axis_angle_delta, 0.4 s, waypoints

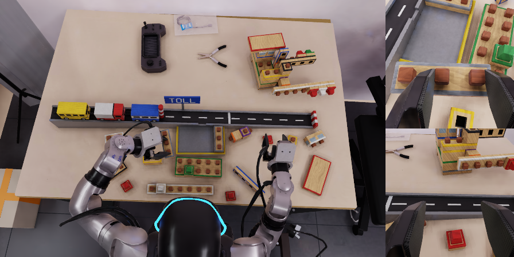R 341 -246 145, 96 1 -27, 2 -100 1, 50. L 300 94 117, 22 -73 -64, -95 -30 2, 45. Camera 49 -6 985, 34 2 -94, 6 -100 0

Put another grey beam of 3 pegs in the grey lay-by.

right position: 0.0 0.0 0.0; gripper: 5.2
left position: 2.4 -3.7 -2.5; rotation: 0.04 -0.05 -1.00 10.5; gripper: 0.0
